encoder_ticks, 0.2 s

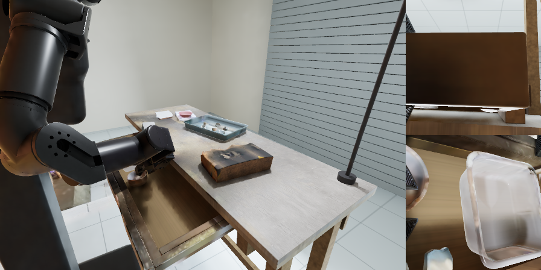R joints 14 -38 28 -114 14 15 63, 188 -53 -82, -14 69 -71, 99 10 -10, 32. L joints 48 18 -37 -82 125 -33 -69, 54 206 -107, 97 9 -20, 20 3 98, 73. Camera 60 -835 390, 42 82 -38, 89 -46 0
2202,1612,2364,746,2209,2221,2765,32,2599,2257,1623,1116,3468,1674,1268,73

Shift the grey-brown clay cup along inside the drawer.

2213,1598,2349,721,2200,2232,2771,32,2601,2256,1622,1119,3469,1674,1269,32
